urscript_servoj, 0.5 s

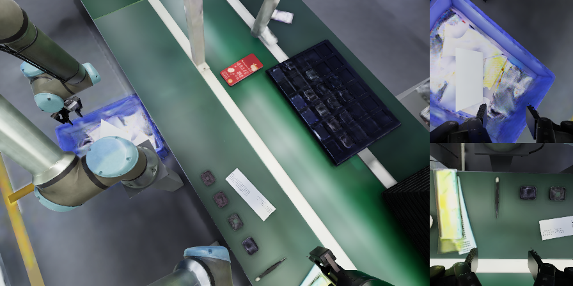R joints 64 -121 127 -96 -90 -25, 300 -260 225, 0 0 -100, 0 100 0, 66. L joints 180 -50 126 -159 -77 -31, -190 692 -163, -23 -13 -96, -84 -48 27, 52. Camera 175 11 765, 14 22 -96, 84 -54 0
servoj([1.1143, -2.1198, 2.2129, -1.6743, -1.5782, -0.4405]) # right
rq_move(64) # right
servoj([3.1346, -0.8654, 2.1963, -2.7759, -1.3432, -0.5330]) # left
rq_move(103) # left

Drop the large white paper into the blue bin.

rq_move(62) # right
servoj([3.1346, -0.8650, 2.1928, -2.7712, -1.3434, -0.5371]) # left
rq_move(0) # left
